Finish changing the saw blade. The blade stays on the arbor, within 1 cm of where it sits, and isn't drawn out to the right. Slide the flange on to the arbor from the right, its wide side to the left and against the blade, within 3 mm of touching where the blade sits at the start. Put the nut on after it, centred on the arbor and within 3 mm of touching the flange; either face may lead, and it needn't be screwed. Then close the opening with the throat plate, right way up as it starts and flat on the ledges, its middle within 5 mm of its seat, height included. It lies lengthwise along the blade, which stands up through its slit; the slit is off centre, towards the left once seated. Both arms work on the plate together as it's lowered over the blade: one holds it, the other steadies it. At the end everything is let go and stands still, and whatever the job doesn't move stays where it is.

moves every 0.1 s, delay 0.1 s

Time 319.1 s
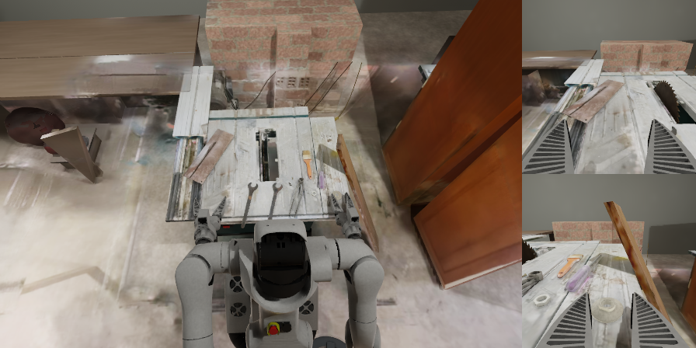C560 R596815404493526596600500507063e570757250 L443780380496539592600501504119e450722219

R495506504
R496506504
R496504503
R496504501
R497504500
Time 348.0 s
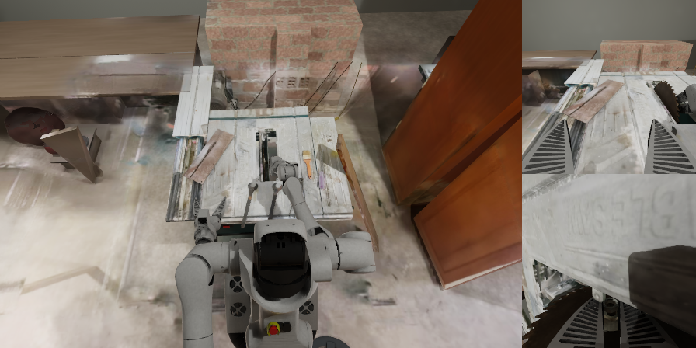C560 R511832460479576562504564423023e546767322 L443780380496539592600501504119e450722219

R499503502e507501503
R499502501e507502503
R503501501
R499500501
R494500500
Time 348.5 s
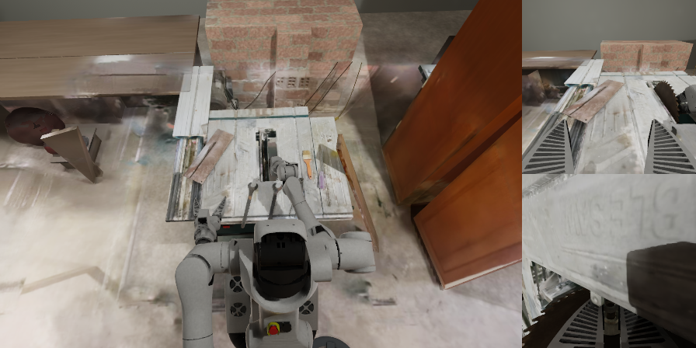C560 R511833461479576562503564423023e548767323 L443780380496539592600501504119e450722219

R493500500
R493499500
R495499501
R497500501
hold
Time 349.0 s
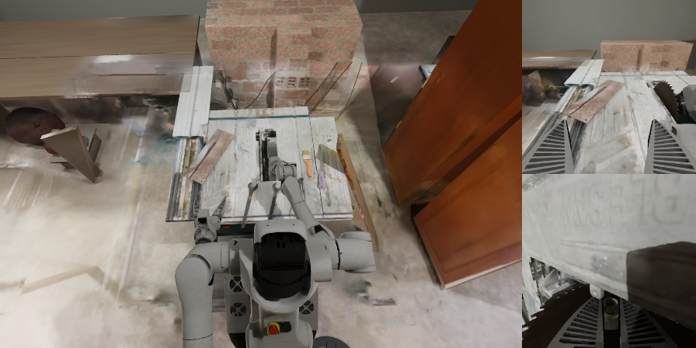C560 R509833460479576562503564423023e547767324 L443780380496539592600501504119e450722219

hold
hold
hold
R497500500500499501490
R495500500500498502490
R496500500
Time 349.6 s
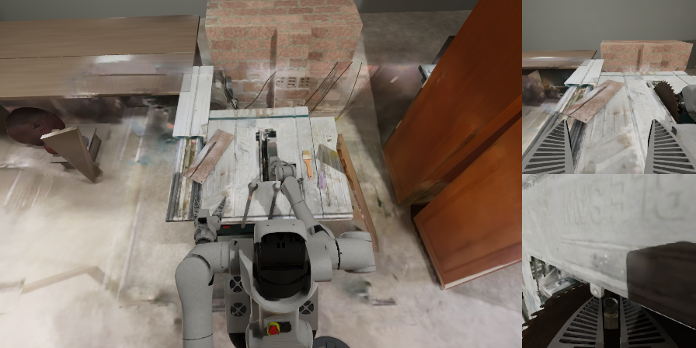C560 R507833460477575561504564423023e547767324 L443780380496539592600501504119e450722219

R499500501
R499500501500499502490
R498500500e509502502
R497500500500498502490e509502502
hold
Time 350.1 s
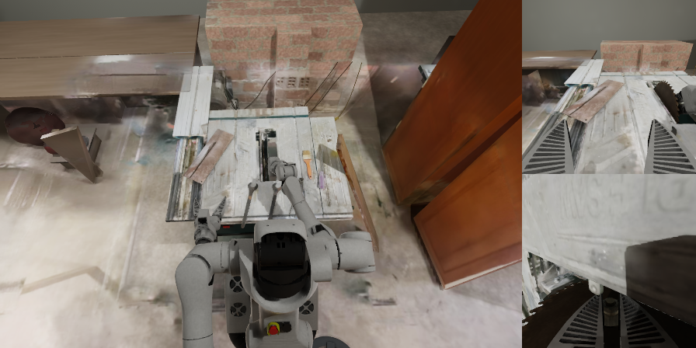C560 R507834460475575561503564423023e548767324 L443780380496539592600501504119e450722219

R498499500
R498499500
R498499500
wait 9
R499499500
R500499500
R500499500500500500514
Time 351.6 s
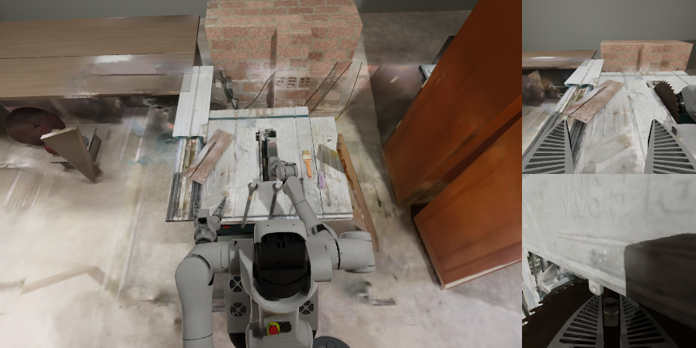C560 R507834461474575561504564423023e549768325 L443780380496539592600501504119e450722219

R500500500500500500512
R500500500500500500512
hold
R502501500
hold
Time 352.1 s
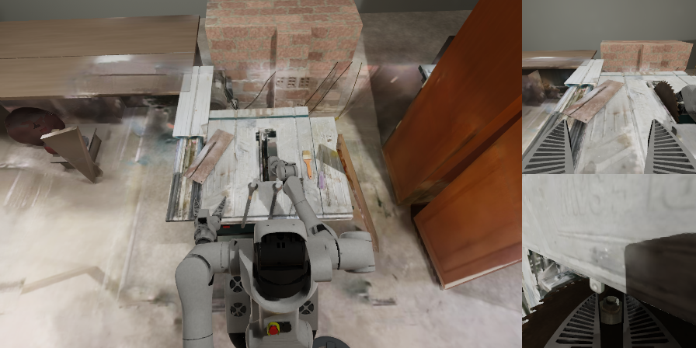C560 R506833461474575561504564423034e550768324 L443780380496539592600501504119e448723220

hold
R502497497501500500500 L504502508501507504500
R503494495502500500500 L507503517502513509500
R505492491503501500500 L510504522504516511500
R506490487504501500500 L511504522504517511500
R508487483506500500500 L510503522505517511500
R509485480507500499500 L510501523505516511500
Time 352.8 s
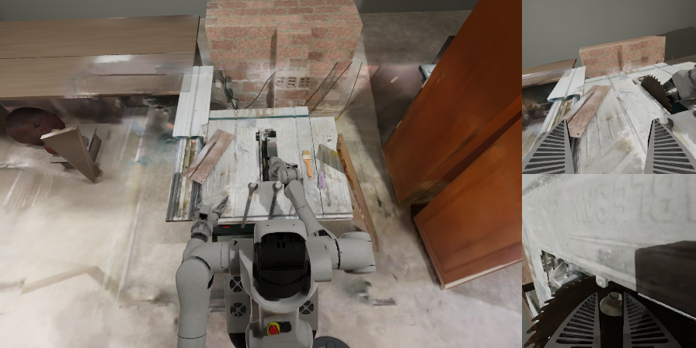C560 R509827457473570566502569428034e553770316 L446783389513535593596518479119e436731227

R511483476508499499500 L509501523505516512500
R511481473508499500500e520508460 L508501522506516512500
R511481470509500499500 L508501521506515512500
R510482468509500499500 L507501521506514512500
R506491477505500500500 L505500514504509508500
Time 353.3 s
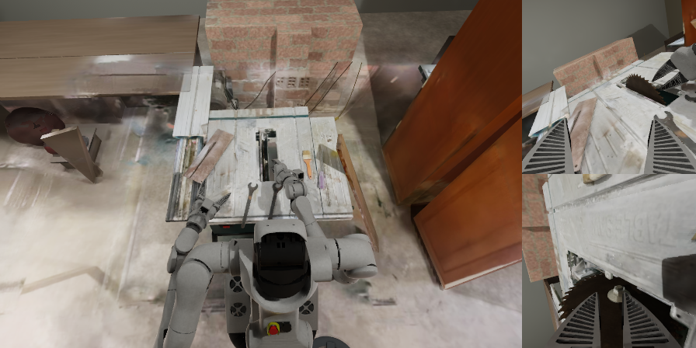C560 R514816447473559576502579439034e560774300 L449785398528533590584537460119e422737237

R504494477507498495506 L504500514504510508500
R503490473511497489506 L505502517505513511500
R501491467512496486510 L504501521507515513500
R501492468511497486508 L505500521507515513500
R500492471511498486510 L504501521507514514500
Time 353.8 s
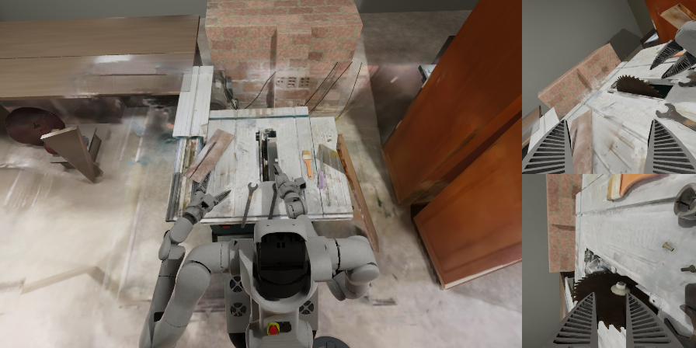C560 R517809436478548585517588455044e567772283 L451786406541532585566555448119e411739249

R498491472511499486507 L503501521507514514500
R497492473510500486510 L503501520507514514500
R497492475510500485507 L503501520507514514500
R496493477509500484510 L503501519506513514500
R495493477508500484507e491492481 L501500519506513514500
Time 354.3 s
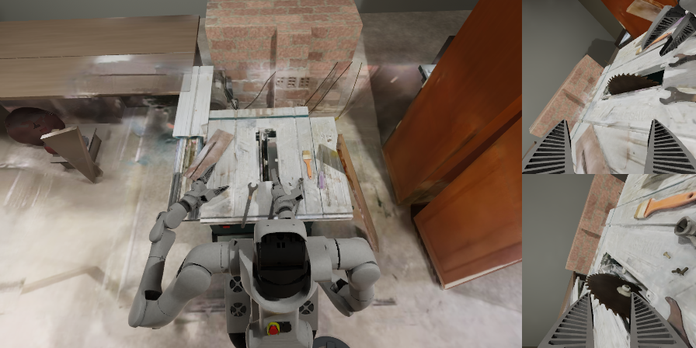C560 R516801423488531594543587476060e569768270 L451788416553536577534574442119e399739267

R494492479507501484510e488492483 L501500519507513514500
R491493479506501484507 L500501520507513515500
R492493482505501483510 L499500520507513515500
R492493484503501482508 L497500519507513515500
R491493486502500482510 L497500519507513515500
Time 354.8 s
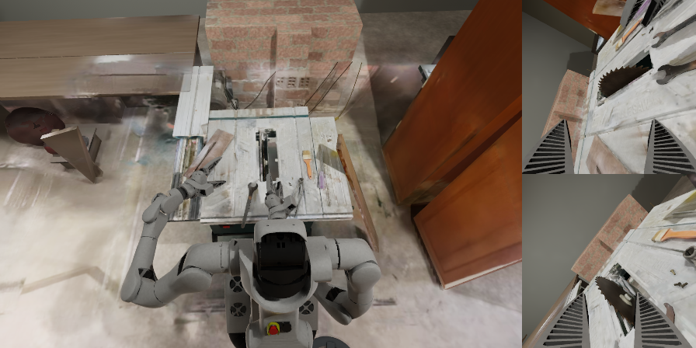C560 R514794414498521598568572486076e565766264 L451791424559543568500584446119e392734285

R490494488501500482507 L496499520507513515500
R490495490498499482510 L495497521507512515500
R490496492496498482507e486492489 L494496521507512515500
R491494496495497482510e484491488 L494496521507512514500
R494497497493497483508 L493495522507512514500
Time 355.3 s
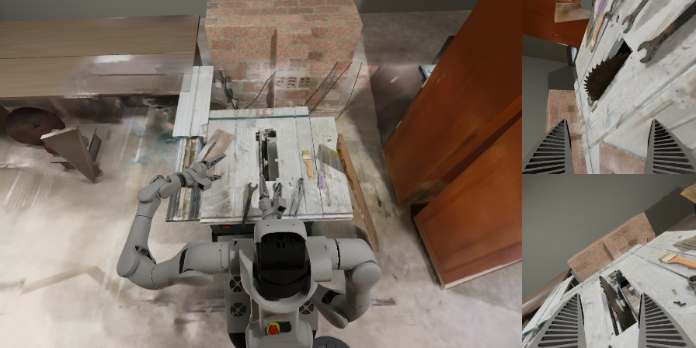C560 R509790410502521598586549488089e561764261 L449794431561553559470584455119e389729301

R497496500492496484510 L493495521507512515500
R496496502491495484507e483493495 L493495521507512515500
R495495505490494485510e477492496 L493495521507512514500
R499500505488494487507 L493495521507511514500
R500499507488493487510 L493495520506511514500
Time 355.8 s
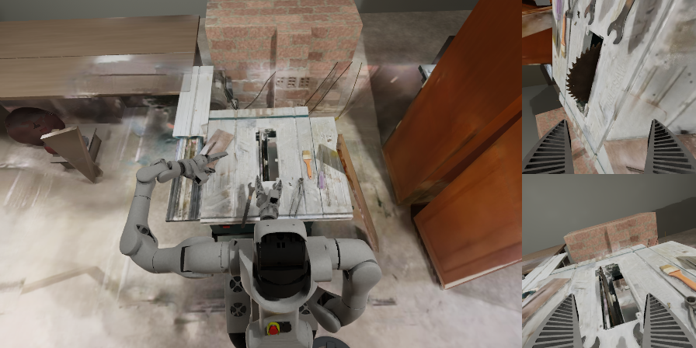C560 R507788411501534594597521491104e553761260 L445797439556565551440575471119e389724317

R501497510488492487507 L494497518505512514500
R502496512488491489510e474504528 L493497519505512514500
R503496513488491490507e472504536 L493497518505512514500
R502497508492495495500 L493498517505513514500e506479527
R501496505 L493500516505513514500e506476526
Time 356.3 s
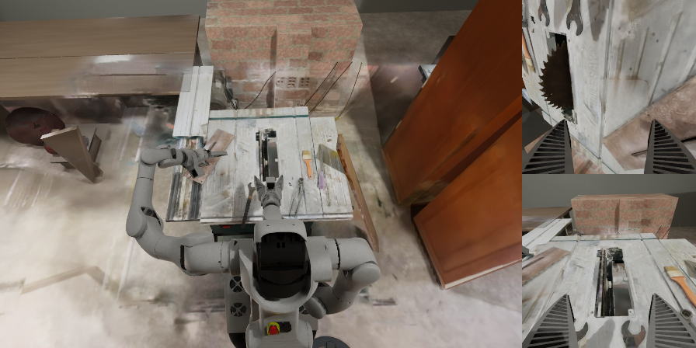C560 R506788415497552585600500503118e544763270 L441800445547577544418556490119e392720331

R500499502 L486496519505512514500
R500500500 L487498518504512514500
L490501515503512514500
L490502514503512514500e509476522
L489503513502513513500e510474522
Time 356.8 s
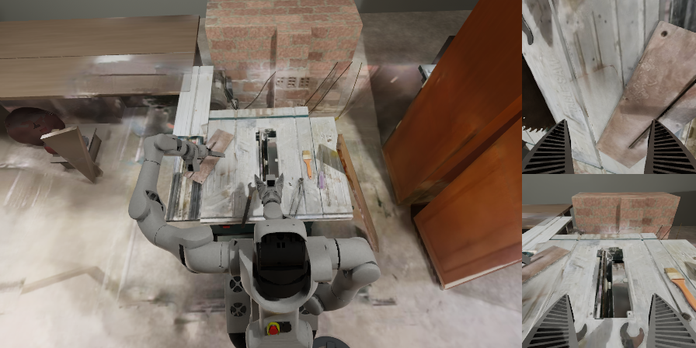C560 R506788416497553585600500504118e542764272 L434807450533587536406530515119e397711343

L482497520504512514500
L485498519504511512500
L490502513502511510500
L491501511501508508500e510485514
L495499510502506506500
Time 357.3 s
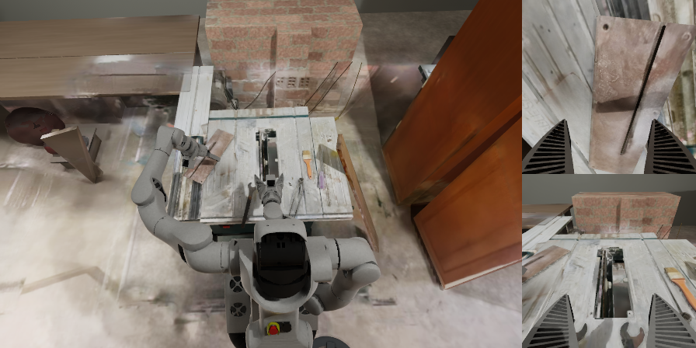C560 R507788416497553585600500504118e542764272 L426811454520593531406509533119e401703352

L494497511502505505500
L495500507501505504500
L497500505501504503500
L497500505501503502500
L497501504500503502500
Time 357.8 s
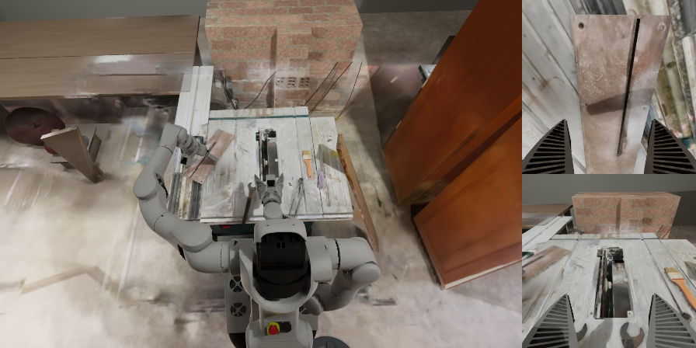C560 R507788416497553585600500504118e542764272 L423811457516594531409502540119e404700355

L497501504500503503500e505492506
L497501504501503503500
L498496507
L499497504
L499498502
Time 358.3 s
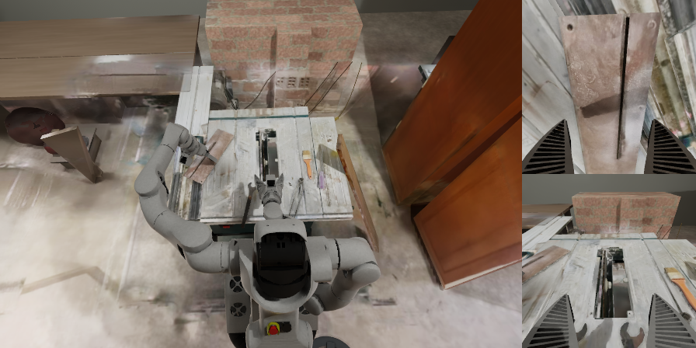C560 R507788416497553585600500504118e542764272 L422812457514594530410499544119e405699357

L499499501
L500499501
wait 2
L501506503
L503511504
L503511502
L502511499
L500511499
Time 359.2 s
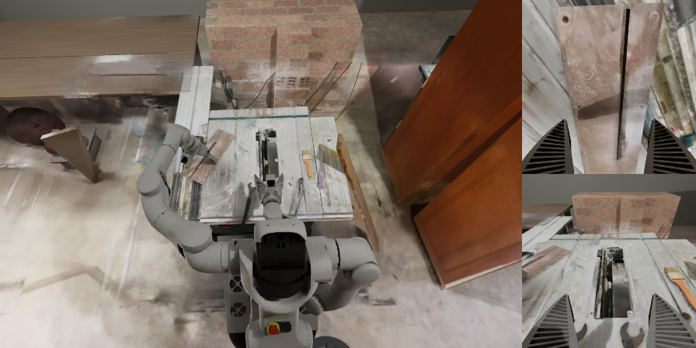C560 R507788416497553585600500504118e542764272 L422815459514594531410499544119e406700358

L499509499
L499508499
L499507498
L499506498
L499506499
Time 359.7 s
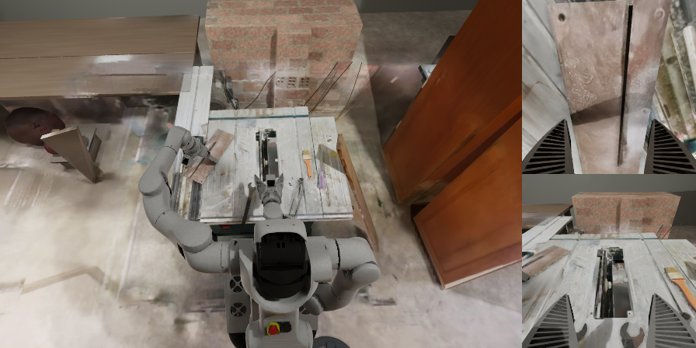C560 R507788416497553585600500504118e542764272 L422818459514594531410499544119e407701358

L499506499
L500506498
L499505499
L499504499
L499504499
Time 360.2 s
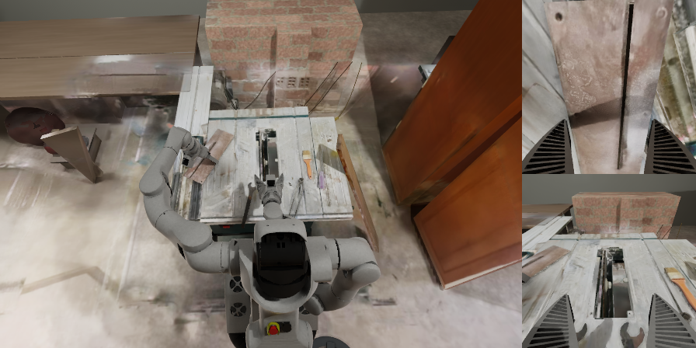C560 R507788416497553585600500504118e542764272 L422819459514594531410498544119e407702359

L500504498
L500504498
L500503499500499500460
L500502499500499500460
L500502498499500500460e501497501
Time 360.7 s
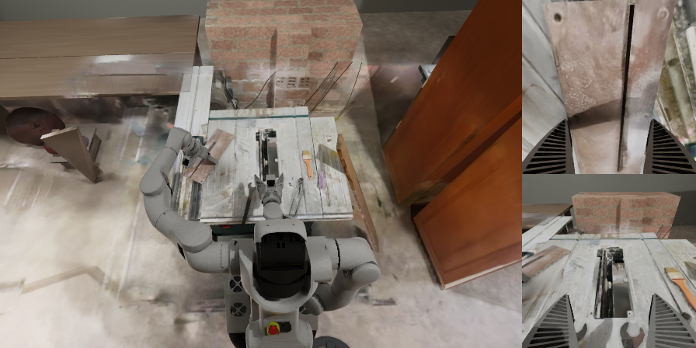C560 R507788416497553585600500504118e542764272 L422820459513594532410498543116e408702359

L501502497499500500460e501496502
L500501498500500500460
hold
L499501499
L500501499
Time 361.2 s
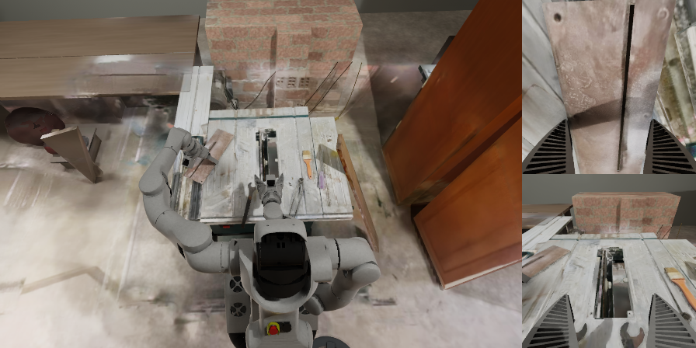C560 R507788416497553585600500504118e542764272 L422820459513594532410498544116e407701359

hold
hold
L500501499500500500514
L500501499500500500505
L500501499499500500505
hold
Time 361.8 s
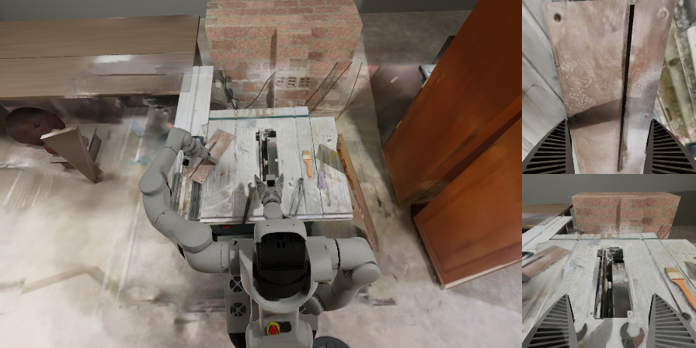C560 R507788416497553585600500504118e542764272 L422820459513594531410498543119e408701359

hold
hold
hold
L500500501
hold
L500501501
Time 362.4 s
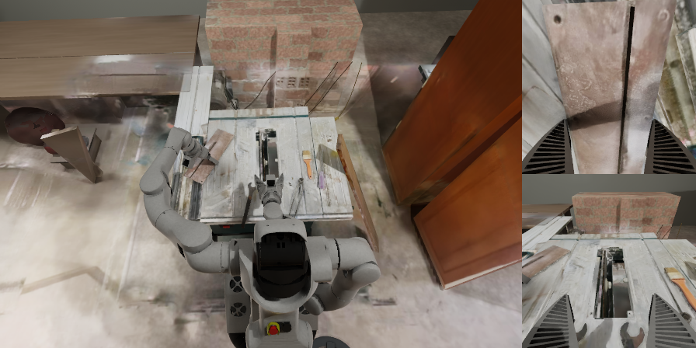C560 R507788416497553585600500504118e542764272 L422821459513594531410499543119e408701359

hold
L500501500501500500460
L500501500501500500460
L499502500500500500460
L499501500500500500460
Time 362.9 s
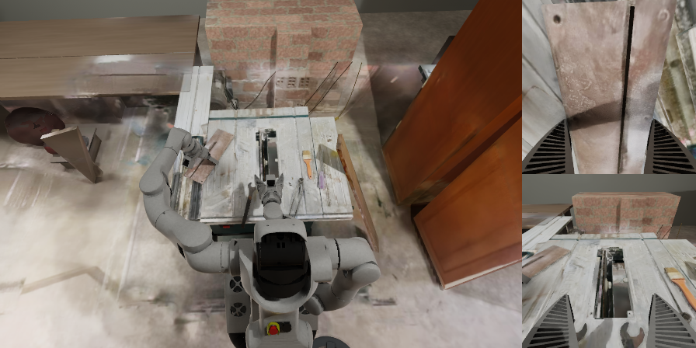C560 R507788416497553585600500504118e542764272 L422820459514594531410499543118e408702359

L499501500500500500460
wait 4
L500497500
L500494500
L504486500
L509479500500499500490
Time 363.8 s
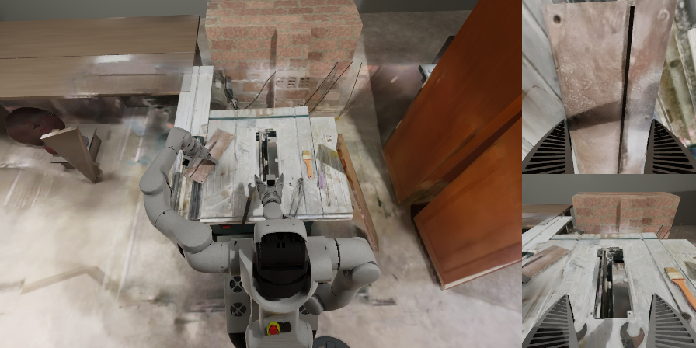C560 R507788416497553585600500504118e542764272 L423819458514594530410499543118e408701359

L516473501501497500490
L520470501501496500490
L524470499500496500490
L527470499499496500490
L533471499500496500490e506490506
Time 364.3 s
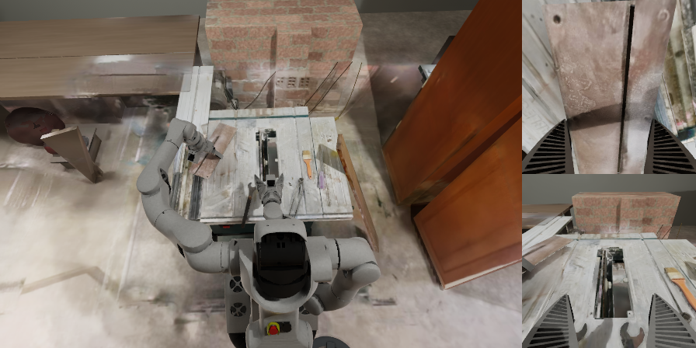C560 R507788416497553585600500504118e542764272 L433805459512594532407499536118e407698359

L535472499500495500490e508490507
L532474503501495501490
L533480503501495501490
L523493499500497501490
L524500497499497500490e510495507
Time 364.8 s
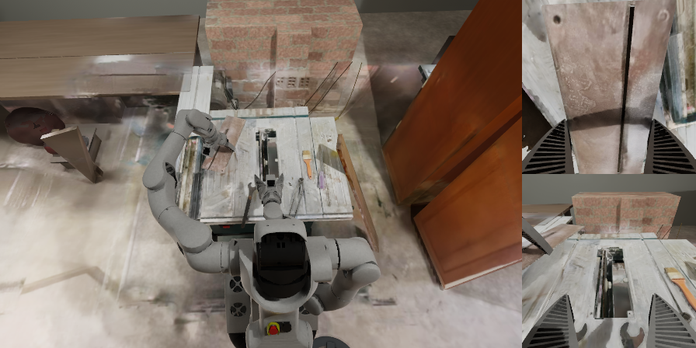C560 R507788416497553585600500504118e542764272 L448794460509594533404499529118e411696362

L531499498499495500490e513492509
L523491507502495500490
L525493507502495500490
L530499502501494500490
L527500501500496500490
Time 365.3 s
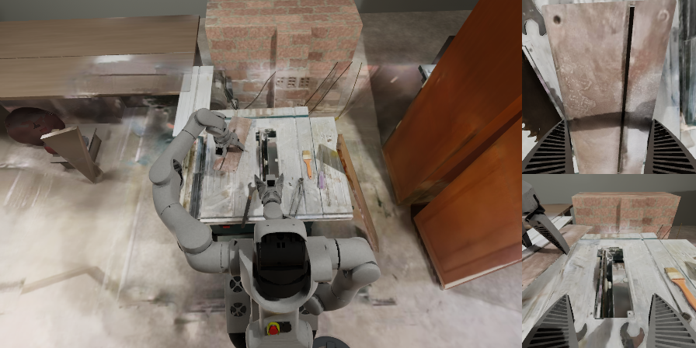C560 R507788416497553585600500504118e542764272 L460794460506594533402499521118e417695366

L527502500500496500490e514497508
L533502501500495500490e517497509
L527495505502496499490
L528497503501496499490
L531501500500494500490
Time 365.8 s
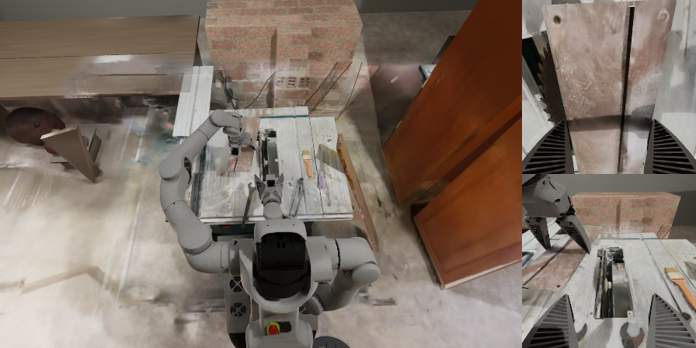C560 R507788416497553585600500504118e542764272 L474795461504594533401499513118e424696370

L526503499500496500490
L526503499500496500490
L529503500500495500490e523495507
L536502499500495499490e528492508
L531495504501495499490
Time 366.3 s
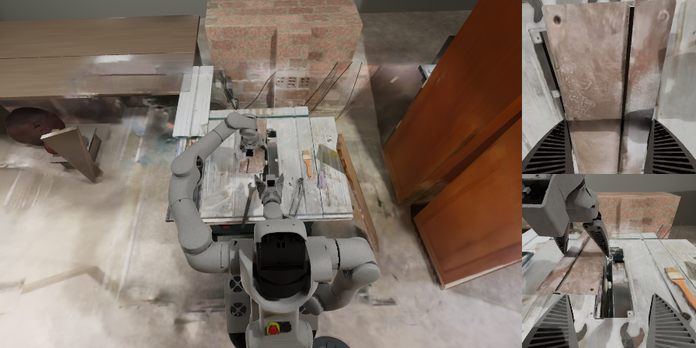C560 R507788416497553585600500504118e542764272 L488798460501595533400499505118e434696374

L521495503501496499490
L517498501500497500490
L515499500500497500490e517492503
L515499499e516490502
L512494504501498499490
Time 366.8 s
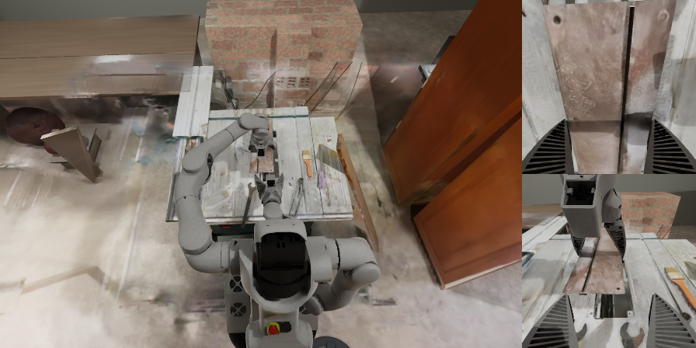C560 R507788416497553585600500504118e542764272 L498798461499594533400499500118e443694376

L511495503
L508498500500498500490
L507499500e510491501
L506499500e510489501
L507493504501498499490
